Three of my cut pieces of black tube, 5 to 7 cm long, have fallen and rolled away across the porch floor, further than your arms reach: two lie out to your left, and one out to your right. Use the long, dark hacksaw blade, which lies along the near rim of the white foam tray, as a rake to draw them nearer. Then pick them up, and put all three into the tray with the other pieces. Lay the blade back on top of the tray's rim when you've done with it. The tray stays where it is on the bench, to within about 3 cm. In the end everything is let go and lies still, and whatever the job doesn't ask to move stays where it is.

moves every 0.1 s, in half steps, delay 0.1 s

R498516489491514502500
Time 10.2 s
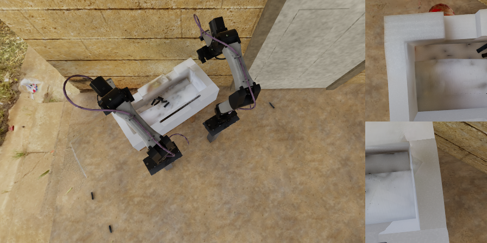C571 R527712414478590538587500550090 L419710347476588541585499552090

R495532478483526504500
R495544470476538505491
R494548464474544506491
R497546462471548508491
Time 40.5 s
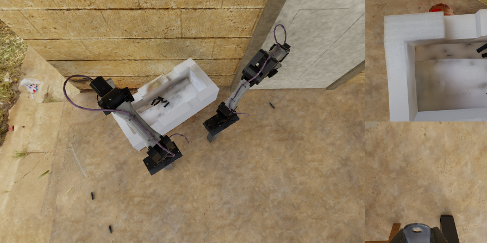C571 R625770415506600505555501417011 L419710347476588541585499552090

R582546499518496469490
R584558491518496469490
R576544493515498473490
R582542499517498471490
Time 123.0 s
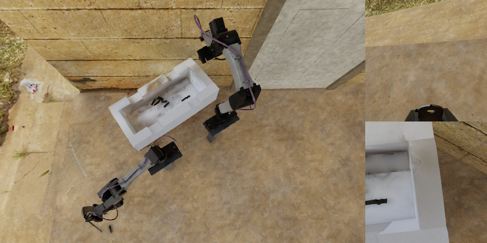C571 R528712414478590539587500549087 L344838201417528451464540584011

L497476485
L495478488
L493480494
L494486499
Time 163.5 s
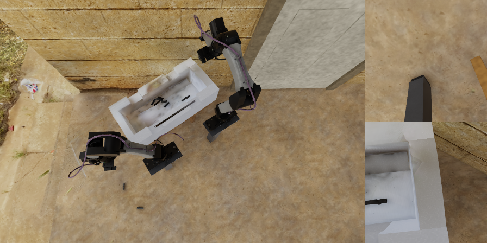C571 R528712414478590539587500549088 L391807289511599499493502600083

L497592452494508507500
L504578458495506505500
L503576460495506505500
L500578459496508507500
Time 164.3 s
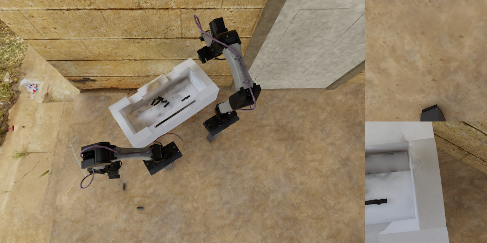C571 R528712414478590539587500549088 L390829278505600499493501600083

L486586456495508511500
L498574465496506507500
L501574463498506508500
L497576462498506510500
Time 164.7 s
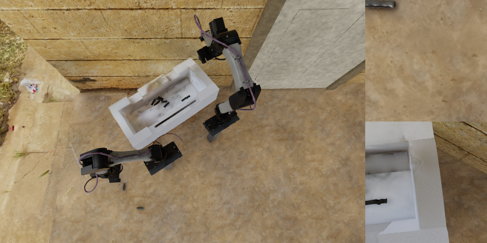C571 R528712414478590539587500549088 L388840273500600498494502600083

L493588459498506510500
L501572469499506506500
L505572472501508506500
L501576471500508508500
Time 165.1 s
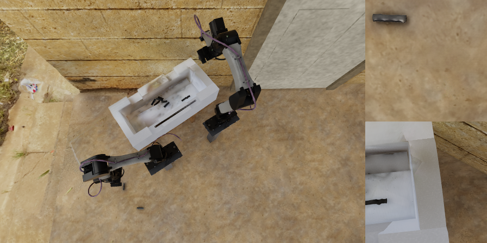C571 R528712414478590539587500549088 L386851267496600498494502600083

L500590465500506508500
L508574473501506506500
L512572476501506504500
L508576475501508506500
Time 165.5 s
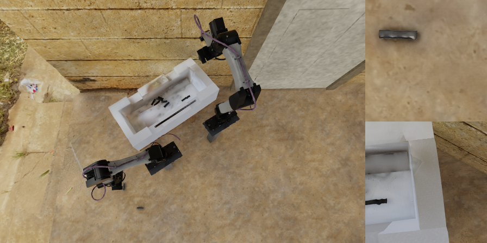C571 R528712414478590539587500549088 L385862262491600498494502600083

L503586470500506508500
L512574476501506504500
L518566484503506503500
L515556487503506503500
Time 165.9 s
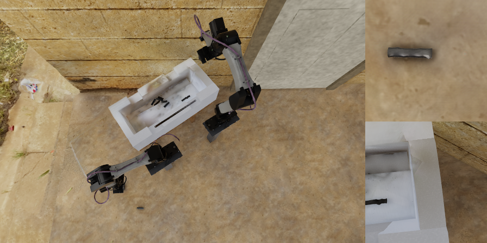C571 R528712414478590539587500549088 L383873256487599498495501600083

L513554489501506504500
L518550494501506502500
L523546499502506500500
L520540501
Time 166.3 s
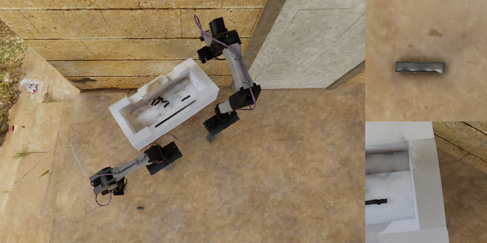C571 R528712414478590539587500549088 L381878253484599498496501600083

L520536501
L520534501
L524534502
L530536503503504497500
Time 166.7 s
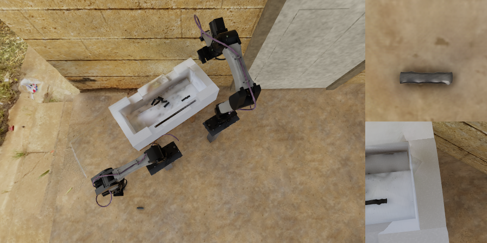C571 R528712414478590539587500549088 L379881251481598497496502600083

L533532508503504497500
L535528510503504495500
L532522512503504495500
L528520511
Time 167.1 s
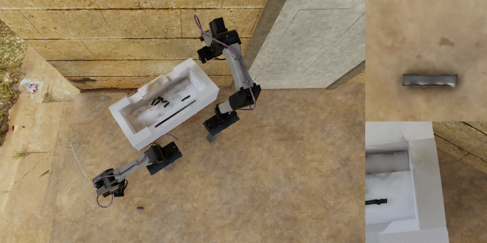C571 R528712414478590539587500549088 L380883251482598498496502600083

L528520511
L528520511
L526518510
L517510508
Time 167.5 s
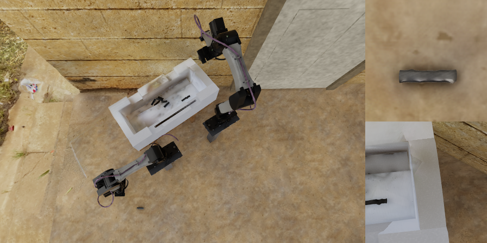C571 R528712414478590539587500549088 L383885252483599499497500600083

L505502503
hold
hold
L496524499
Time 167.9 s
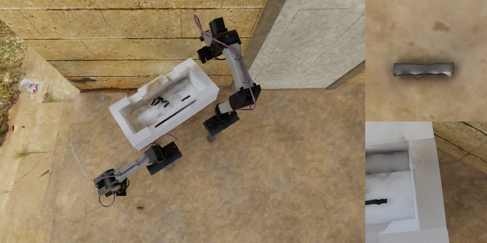C571 R528712414478590539587500549088 L383885252484599499498500600083

L490544500
L490556500
L499552504
L502542507
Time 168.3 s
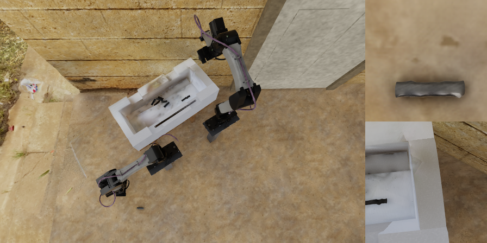C571 R528712414478590539587500549088 L382893251482598499498501600083

L497532505
L495522505
L497518505
L499518506
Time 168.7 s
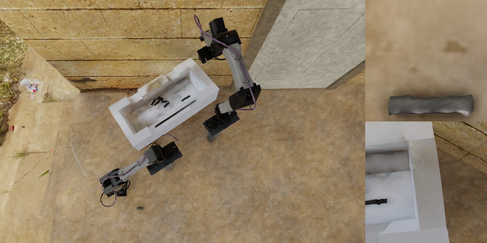C571 R528712414478590539587500549088 L381897251482598499498501600083

L499520506
L501516506
L501514506
L499514506
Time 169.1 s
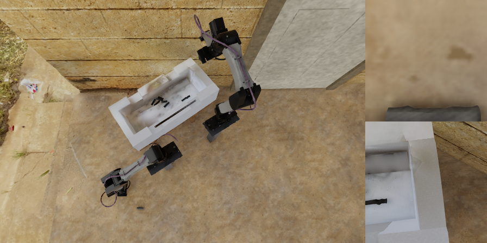C571 R528712414478590539587500549088 L381900251483598499498501600083

L497510503502500499495
L499506506502500499495
L502504507502500499492
L504504507500500498492
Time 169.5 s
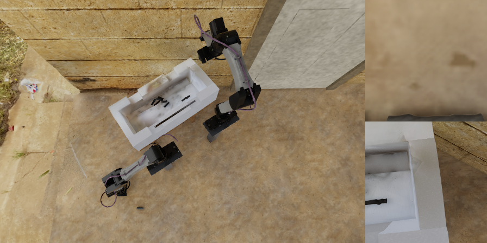C571 R528712414478590539587500549088 L380900251482598499498501600076

L504504509500500498492
L504504509500500498492
L504504507500500498492
L504504507502500499492
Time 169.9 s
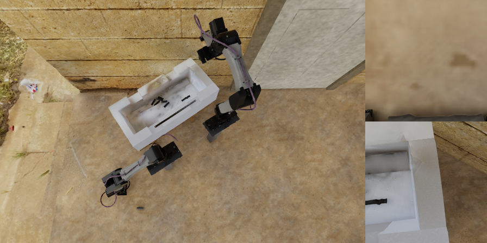C571 R528712414478590539587500549088 L380900251482598499498501600064

L504504507502500499492
L505504505502500499492
L505504505500498498492
L505504503500498498492
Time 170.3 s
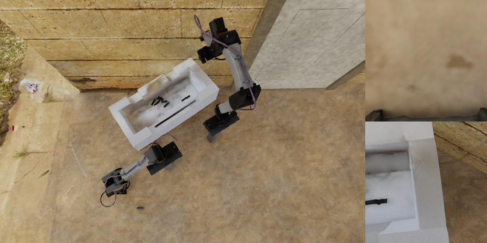C571 R528712414478590539587500549088 L380900251482598499499500600054

L506504501500498498492
L506504501500498498495
L506504501500498498495
L506504501500500498506
